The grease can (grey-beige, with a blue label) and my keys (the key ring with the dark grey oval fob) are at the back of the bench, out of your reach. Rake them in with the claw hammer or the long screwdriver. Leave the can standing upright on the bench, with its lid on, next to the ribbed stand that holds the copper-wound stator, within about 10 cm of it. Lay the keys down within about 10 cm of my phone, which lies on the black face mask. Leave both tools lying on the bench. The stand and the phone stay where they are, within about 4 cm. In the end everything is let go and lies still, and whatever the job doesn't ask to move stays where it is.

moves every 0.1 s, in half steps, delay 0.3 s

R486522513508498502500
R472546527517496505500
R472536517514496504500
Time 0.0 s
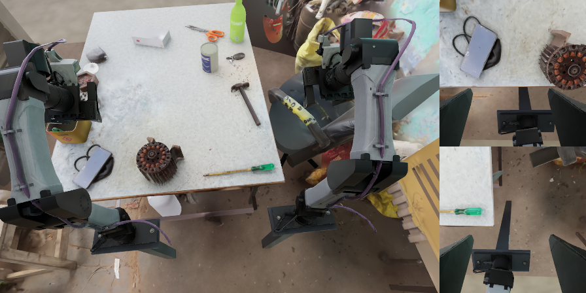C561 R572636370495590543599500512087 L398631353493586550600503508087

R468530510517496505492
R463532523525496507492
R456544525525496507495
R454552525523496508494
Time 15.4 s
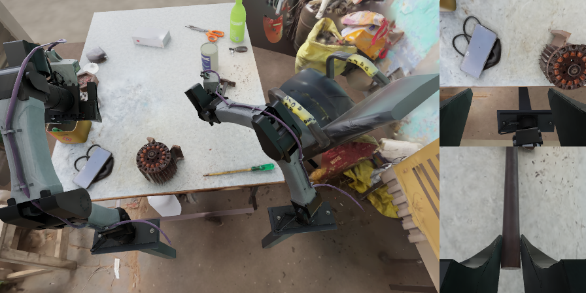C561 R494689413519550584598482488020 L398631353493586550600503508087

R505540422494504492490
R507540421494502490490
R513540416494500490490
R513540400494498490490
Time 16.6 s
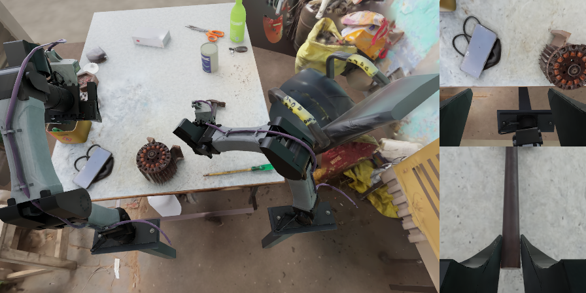C561 R487689379508551585599485500020 L398631353493586550600503508087

R537540454497490482490
R536542460497492481490
R535544462495492480490
R535544462495492480490
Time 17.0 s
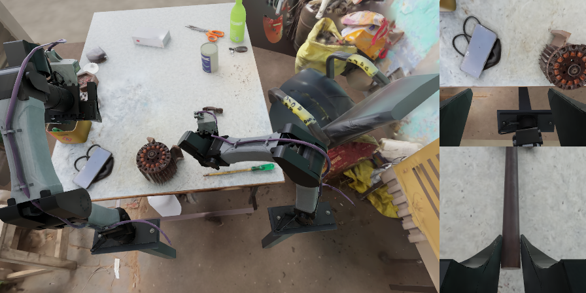C561 R488689370500551586599487508020 L398631353493586550600503508087

R535544464495492480490
R534544466497492481490
R534546466497492481490
R536546466495492480490
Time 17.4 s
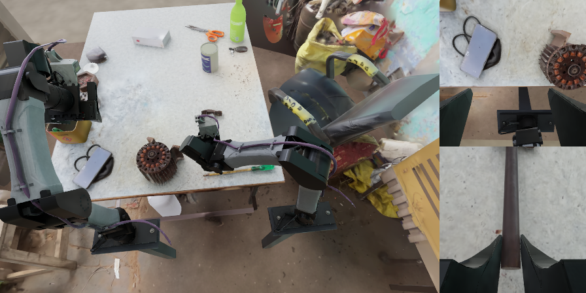C561 R489688367497551586599487511020 L398631353493586550600503508087

R535546470495494480490
R534546476495496480490
R532546480495498480490
R532546482495498480490
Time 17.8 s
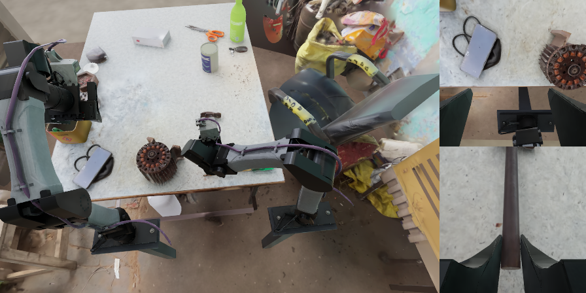C561 R490688364494550586598487514020 L398631353493586550600503508087

R532546482495498480490
R532546482495498480490
R529542485497498482490
R523534492498500485490
R517524498499500489490
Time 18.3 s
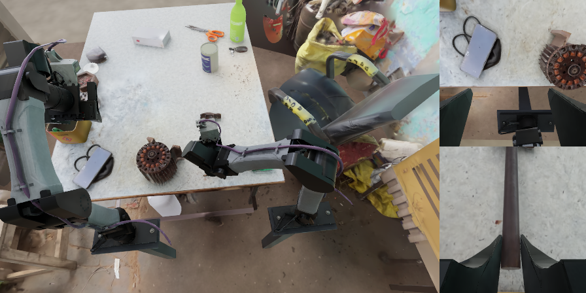C561 R490689363494551586598486515020 L398631353493586550600503508087

R512518501498502491490
R510516501500502492490
R508512502
R503508503
